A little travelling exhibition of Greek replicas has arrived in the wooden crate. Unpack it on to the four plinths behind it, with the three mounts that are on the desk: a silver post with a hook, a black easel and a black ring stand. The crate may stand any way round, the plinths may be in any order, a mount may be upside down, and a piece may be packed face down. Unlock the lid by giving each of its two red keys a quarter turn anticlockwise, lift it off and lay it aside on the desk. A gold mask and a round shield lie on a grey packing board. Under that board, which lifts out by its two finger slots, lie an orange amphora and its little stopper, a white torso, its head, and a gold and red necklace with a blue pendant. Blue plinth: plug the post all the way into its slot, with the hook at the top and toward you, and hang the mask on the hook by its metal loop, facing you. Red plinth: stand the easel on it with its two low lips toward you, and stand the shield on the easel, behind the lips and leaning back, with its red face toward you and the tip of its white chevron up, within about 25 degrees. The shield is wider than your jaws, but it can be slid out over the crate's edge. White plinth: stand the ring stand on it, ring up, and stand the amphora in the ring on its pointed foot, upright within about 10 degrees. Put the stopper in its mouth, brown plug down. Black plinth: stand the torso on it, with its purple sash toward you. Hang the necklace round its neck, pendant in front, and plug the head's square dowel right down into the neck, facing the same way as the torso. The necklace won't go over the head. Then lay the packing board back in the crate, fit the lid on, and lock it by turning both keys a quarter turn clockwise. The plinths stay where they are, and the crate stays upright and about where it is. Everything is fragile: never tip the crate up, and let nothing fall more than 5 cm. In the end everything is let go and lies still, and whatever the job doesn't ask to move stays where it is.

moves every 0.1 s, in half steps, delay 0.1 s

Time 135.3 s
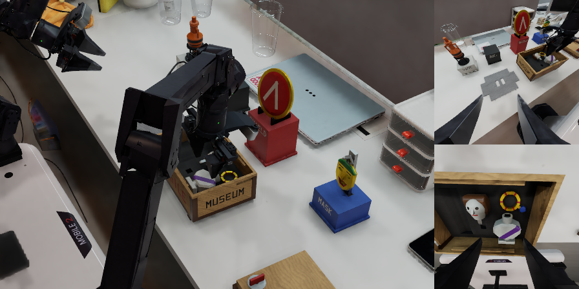C541 R495698462492600497547501412068 L436671523584554505506500400059

R503498492
R501498491
R501498491
R502498494
R501498496
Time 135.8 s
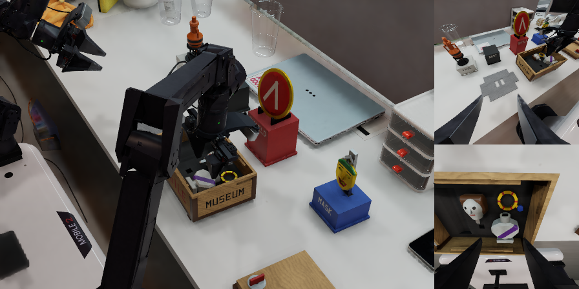C541 R496697461492600496546500411068 L436671523584554504505499400059

hold
hold
hold
R499516502
R499534504501502498500
R499540504
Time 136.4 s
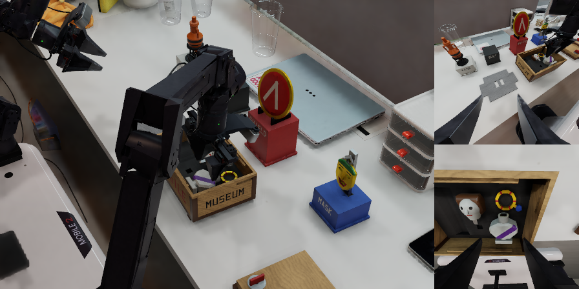C541 R495700460493600495546499411068 L436671523584554504505499400059

R499536504
R499526502
R497520501500500500500
R499510502500498500495
R499504502500498500495
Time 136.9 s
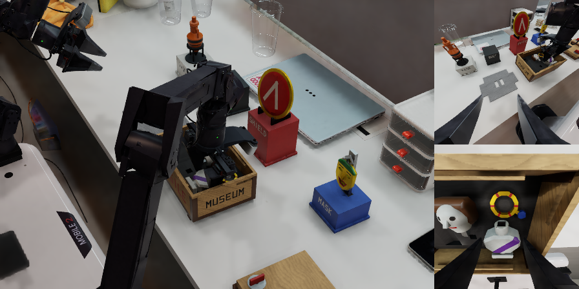C541 R495706460493600495545499411066 L436671523584554504505499400059

R499504502
R499504502
R499504502
R499504502
R500504500
R500504500
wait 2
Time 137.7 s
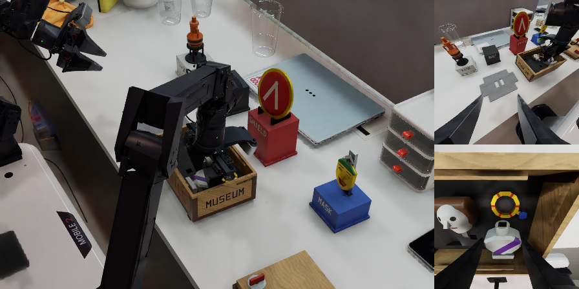C541 R495706460493600495546499411063 L436671523584554504505499400059

hold
R500500500500500500460
R500500500500500500460
R500500500500500500460
R500500500500500500460
R500500500500500500460
